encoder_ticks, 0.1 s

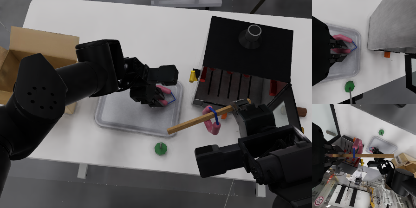R joints -25 -52 58 -141 65 45 65, 411 -116 293, 69 21 -69, 60 36 71, 10. L joints 111 167 55 -38 56 -1 -40, 507 73 27, 0 -46 -89, -100 -2 1, 18. Camera 153 21 894, 37 6 -93, 17 -99 0
1765,1461,2708,448,2789,2565,2791,10,3312,3949,2671,1621,2681,2031,1587,18

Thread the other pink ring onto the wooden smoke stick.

1765,1461,2708,448,2789,2565,2791,0,3214,3810,2673,1380,2700,2048,1665,11
